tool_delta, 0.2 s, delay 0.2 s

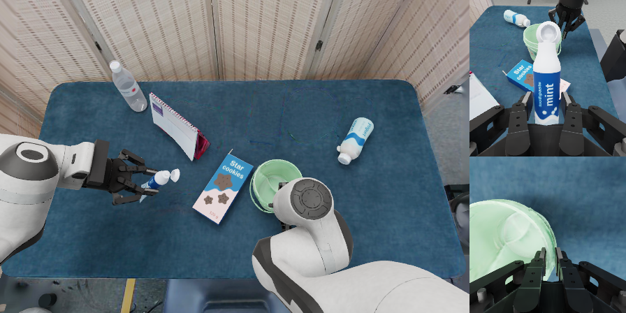R 118 786 168, -1 99 16, 3 16 -99, 12. L -219 672 211, 77 64 2, 3 0 -100, 37. Camera 896, -1 92 38, 100 2 0

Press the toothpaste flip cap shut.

R500500495499499499531 L543497544500500500463
